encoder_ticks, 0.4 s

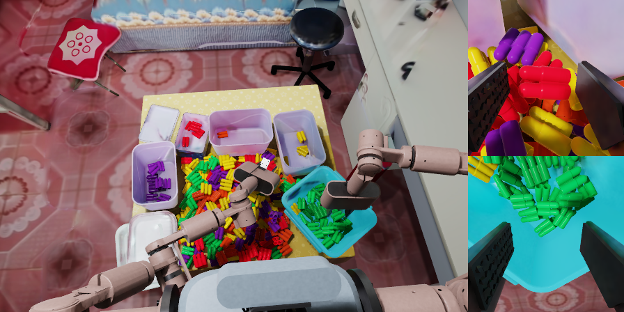R joints -6 58 -8 -104 86 81 79, 312 -300 193, -6 1 -100, -11 -99 0, 53. L joints -111 -114 156 -49 23 43 -51, 550 -107 70, 59 -41 -70, -54 -84 3, 51. Camera 2 53 1297, 44 -2 -90, -8 -100 -1
1977,2712,1957,866,3024,2972,2950,53,780,747,3823,1495,2307,2533,1469,51

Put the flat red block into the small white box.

1977,2712,1957,866,3024,2972,2950,52,768,747,3846,1515,2302,2520,1442,51
